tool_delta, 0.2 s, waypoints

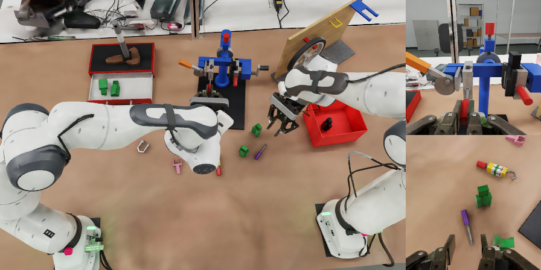R 279 1133 527, -41 84 -37, -63 3 78, 40. L 18 954 613, 7 26 96, 100 0 -7, 13. Camera 1267, -1 91 41, 100 1 0

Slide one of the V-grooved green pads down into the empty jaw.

R527518529505506490499 L500500500499500500487
